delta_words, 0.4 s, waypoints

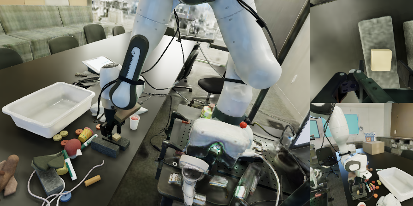R -102 595 637, 7 100 -4, -54 0 -84, 54. Camera 644, 8 52 85, 99 -16 0

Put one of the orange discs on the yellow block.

R left 9 up 18 away 12 tipaway 1 cw 5 tipleft 1 open 1
